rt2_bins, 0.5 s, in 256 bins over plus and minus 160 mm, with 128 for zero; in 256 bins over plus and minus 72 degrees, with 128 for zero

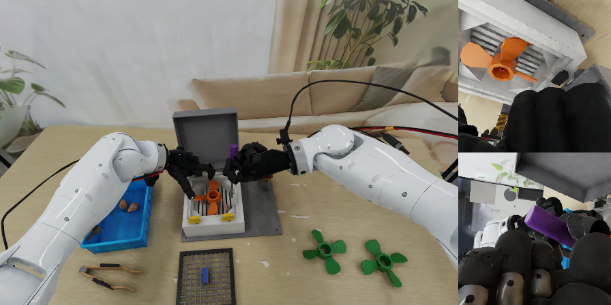R 510 -6 223, 58 60 -55, 51 -80 -32, 17, tips -9 -118 220, -9 -153 193, -1 -115 125, 6 -114 112, 16 -123 108. L 512 114 117, -41 -32 -85, 84 -49 -22, 73, tips -38 98 209, -16 190 203, 0 121 121, 2 119 99, 18 123 95. Camera 87 -23 721, 68 5 -74, 1 -100 -5

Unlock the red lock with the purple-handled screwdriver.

0 130 51 125 121 177 76 255 128 128 128 128 128 128 128 128 128 128 128 128 128 128 128 131 95 118 140 98 102 123 141 139 130 137 115 125 128 128 128 128 128 128 128 128 128
